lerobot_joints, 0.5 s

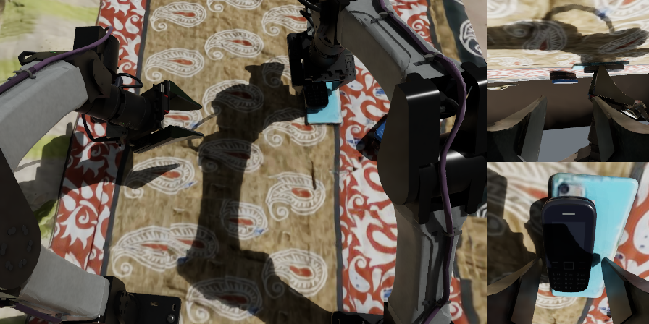R joints 16 133 110 -51 2 6, 467 -98 27, 29 4 -96, 17 -99 1, 67. L joints 6 101 65 -48 36 -94, 336 134 88, 14 -58 -80, 99 16 6, 52. Camera 57 -2 646, 35 6 -94, 8 -100 -4
{"right_j1.pos": 16.2, "right_j2.pos": 132.5, "right_j3.pos": 110.4, "right_j4.pos": -50.9, "right_j5.pos": 2.5, "right_j6.pos": 6.2, "right_grip.pos": 77, "left_j1.pos": 5.6, "left_j2.pos": 101.0, "left_j3.pos": 65.0, "left_j4.pos": -48.2, "left_j5.pos": 36.0, "left_j6.pos": -94.1, "left_grip.pos": 60}

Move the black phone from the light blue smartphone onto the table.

{"right_j1.pos": 16.3, "right_j2.pos": 132.1, "right_j3.pos": 109.2, "right_j4.pos": -48.5, "right_j5.pos": 2.3, "right_j6.pos": 6.4, "right_grip.pos": 78, "left_j1.pos": 5.9, "left_j2.pos": 101.1, "left_j3.pos": 64.6, "left_j4.pos": -50.8, "left_j5.pos": 35.9, "left_j6.pos": -95.2, "left_grip.pos": 59}
